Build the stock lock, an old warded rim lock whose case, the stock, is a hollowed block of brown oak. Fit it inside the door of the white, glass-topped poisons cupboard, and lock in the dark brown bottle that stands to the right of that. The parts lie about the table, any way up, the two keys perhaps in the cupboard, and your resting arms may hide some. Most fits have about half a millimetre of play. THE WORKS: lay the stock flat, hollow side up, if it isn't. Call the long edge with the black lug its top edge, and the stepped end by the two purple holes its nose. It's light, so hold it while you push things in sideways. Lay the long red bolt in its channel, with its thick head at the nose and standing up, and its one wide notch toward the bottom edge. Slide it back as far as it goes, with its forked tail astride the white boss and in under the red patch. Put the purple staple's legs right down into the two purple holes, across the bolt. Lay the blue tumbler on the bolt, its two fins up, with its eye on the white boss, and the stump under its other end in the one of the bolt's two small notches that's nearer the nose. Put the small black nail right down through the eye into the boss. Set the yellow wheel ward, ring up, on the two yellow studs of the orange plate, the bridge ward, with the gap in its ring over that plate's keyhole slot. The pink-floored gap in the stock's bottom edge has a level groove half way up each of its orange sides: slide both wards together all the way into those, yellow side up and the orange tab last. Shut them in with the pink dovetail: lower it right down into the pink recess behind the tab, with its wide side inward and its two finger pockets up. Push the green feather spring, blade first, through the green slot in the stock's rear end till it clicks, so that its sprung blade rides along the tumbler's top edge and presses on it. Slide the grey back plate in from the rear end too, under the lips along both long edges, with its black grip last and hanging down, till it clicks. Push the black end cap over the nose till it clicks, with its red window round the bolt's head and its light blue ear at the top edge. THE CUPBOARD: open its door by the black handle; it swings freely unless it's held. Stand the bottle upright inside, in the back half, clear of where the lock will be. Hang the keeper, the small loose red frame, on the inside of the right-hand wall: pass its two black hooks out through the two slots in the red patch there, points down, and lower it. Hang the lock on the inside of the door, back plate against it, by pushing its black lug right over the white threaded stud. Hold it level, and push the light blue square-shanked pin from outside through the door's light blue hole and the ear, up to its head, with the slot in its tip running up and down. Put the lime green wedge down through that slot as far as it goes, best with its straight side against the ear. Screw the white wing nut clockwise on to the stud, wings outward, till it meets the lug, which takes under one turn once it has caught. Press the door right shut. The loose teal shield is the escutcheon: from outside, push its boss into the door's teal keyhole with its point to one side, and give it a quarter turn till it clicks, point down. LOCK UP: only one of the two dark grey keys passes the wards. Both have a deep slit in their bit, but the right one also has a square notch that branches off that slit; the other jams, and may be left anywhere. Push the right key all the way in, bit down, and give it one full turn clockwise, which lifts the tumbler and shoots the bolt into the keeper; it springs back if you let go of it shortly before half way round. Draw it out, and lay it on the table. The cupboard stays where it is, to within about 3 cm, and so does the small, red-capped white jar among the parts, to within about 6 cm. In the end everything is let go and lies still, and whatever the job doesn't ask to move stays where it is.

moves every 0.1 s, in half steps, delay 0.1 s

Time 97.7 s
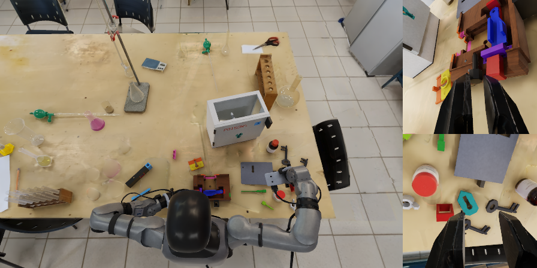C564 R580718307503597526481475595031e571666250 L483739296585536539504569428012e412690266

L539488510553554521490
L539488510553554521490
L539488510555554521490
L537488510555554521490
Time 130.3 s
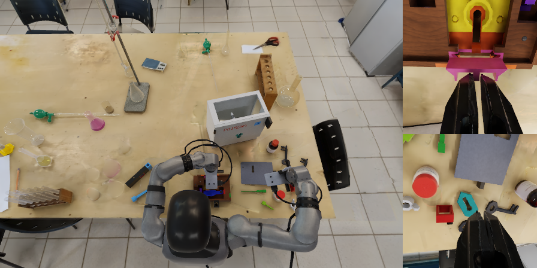C564 R580718307502597526481475595002e570665250 L507742316501600500400501499006e464682301

L498512500
L498514500
L498514500
L498516500
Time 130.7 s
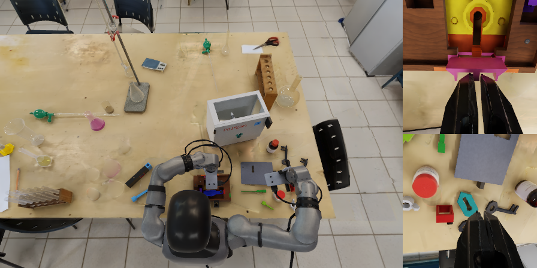C564 R580718307502597526481475595002e570665250 L507744316501600499400501499006e465683301

L500516498
L500518498
L500514500
L500516500
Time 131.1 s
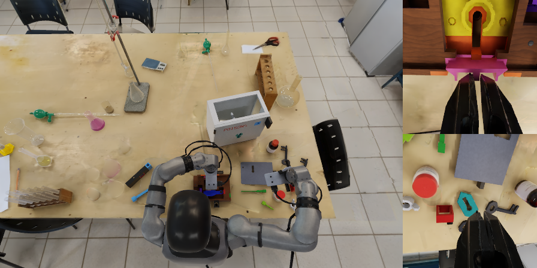C564 R580718307502597526481475595002e570665250 L507746316500600499400500499006e465684301

L500516500
L500516498
L500514500
L500514500
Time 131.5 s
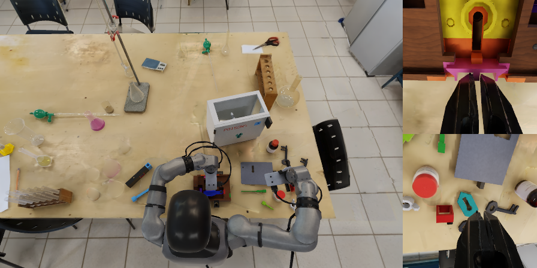C564 R580718307502597526481475595002e570665250 L507748316500600499400500499006e465685301

L500510498
L500506498
L500504498
L500504498
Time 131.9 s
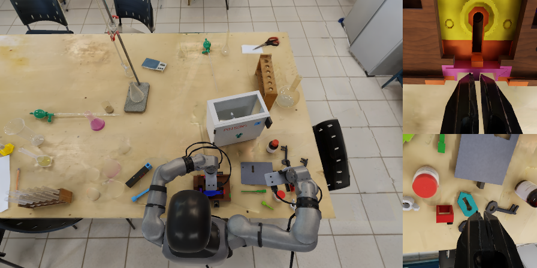C564 R580718307502597526481475595002e570665250 L507749316500600499400500499006e466686301

L500504498
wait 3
L500502498500502502514
L500502500500502502513
L500500500500500500510
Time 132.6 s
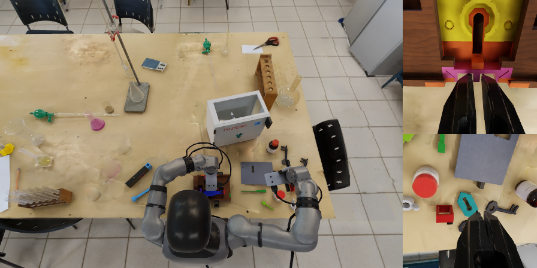C564 R580718307502597526481475595002e570665250 L507750315500600499400500500012e466686301

L498498504
hold
hold
hold
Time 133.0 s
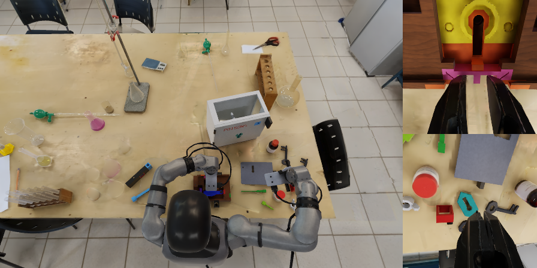C564 R580718307502597526481475595002e570665250 L507750316500600499400500500018e466686301

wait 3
L500494500
L500488500
L500468498
L502448498
L498444496498484496500
L492454492494468492500
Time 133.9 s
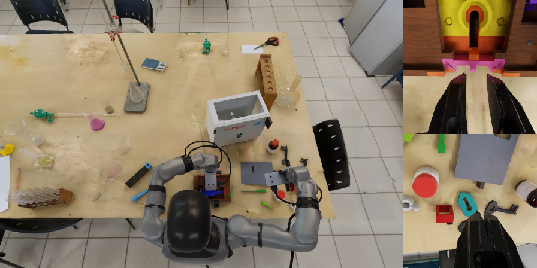C564 R580718307502597526481475595002e570665250 L506745316500600499400500498018e464684302

L481470489489448491500
L479478487487438489500
L477484485487430487500
L477488485487428487500
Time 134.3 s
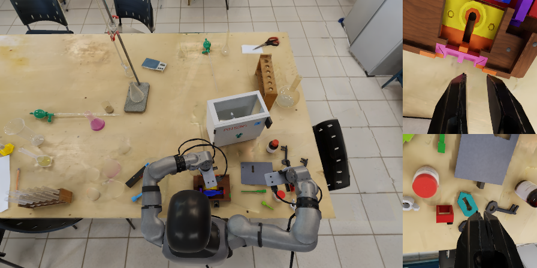C564 R580718307502597526481475595002e570665250 L502741315506600494406503466018e457680302

L477494481489430487500
L477496481489430489500
L473500480487428491500
L471500482487426491500
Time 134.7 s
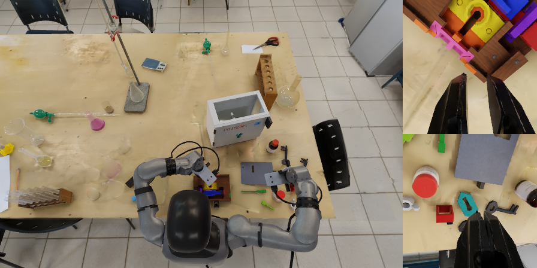C564 R580718307502597526481475595002e570665250 L497739313516598493430506429018e448679300

L471500480489426491500
L471498480489428491500
L469496480490428493500e467536490
L465494482490428495500e469544490
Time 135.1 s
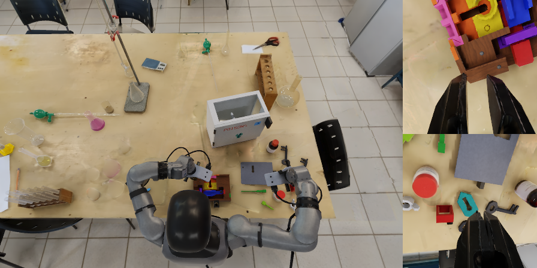C564 R580718307502597526481475595002e570665250 L491740311524597496470504405018e442682299

L477500487494450496500
L490506495498470498500
L500508498500488500500
L502506498
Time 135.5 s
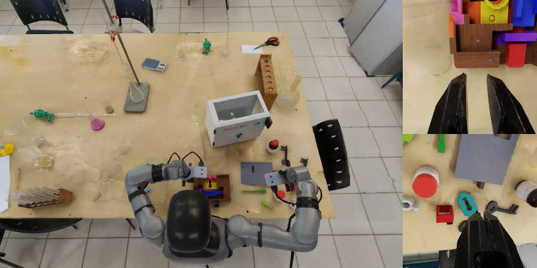C564 R580718307502597526481475595002e570665250 L487741309526597500499500400018e438688298

Le500490500
L504500496e498488500
L504498496
L504496498
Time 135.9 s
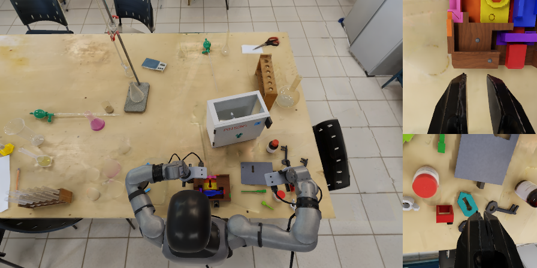C564 R580718307502597526481475595002e570665250 L487742309525597499500499400018e438688298

L504496502
L502496502
hold
hold
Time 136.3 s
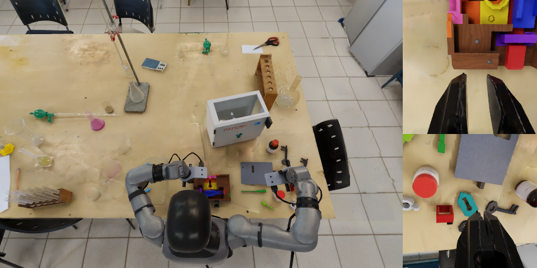C564 R580718307502597526481475595002e570665250 L487741309526597500500500400018e438688298

hold
hold
L500500500500500500540
L500500500500500500540
